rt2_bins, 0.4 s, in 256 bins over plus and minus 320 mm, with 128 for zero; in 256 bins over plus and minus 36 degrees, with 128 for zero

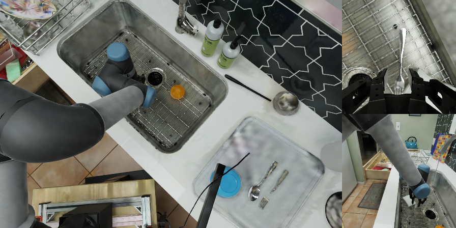R 595 -197 112, -14 -4 -99, -24 97 0, 36. Camera 243 -350 1055, 22 -2 -98, -8 -100 0

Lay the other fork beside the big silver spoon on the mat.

0 124 130 103 128 128 116 146
